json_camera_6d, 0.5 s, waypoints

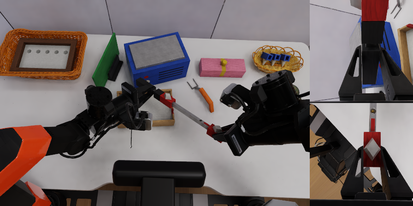R 150 73 541, -51 18 84, 70 -48 53, 20. L -13 -37 665, 73 -45 51, -1 75 67, 22. Camera 744, 2 -41 -91
{"right": {"position": [0.150, 0.073, 0.541], "rotation": [-0.495, -0.861, -0.118, 0.700, -0.476, 0.532], "gripper": 0.020}, "left": {"position": [-0.013, -0.037, 0.665], "rotation": [0.682, 0.490, -0.542, -0.005, 0.745, 0.667], "gripper": 0.022}}

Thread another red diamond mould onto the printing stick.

{"right": {"position": [0.134, 0.061, 0.554], "rotation": [-0.478, -0.871, -0.114, 0.711, -0.460, 0.532], "gripper": 0.000}, "left": {"position": [-0.013, -0.037, 0.664], "rotation": [0.683, 0.489, -0.542, -0.003, 0.745, 0.668], "gripper": 0.000}}
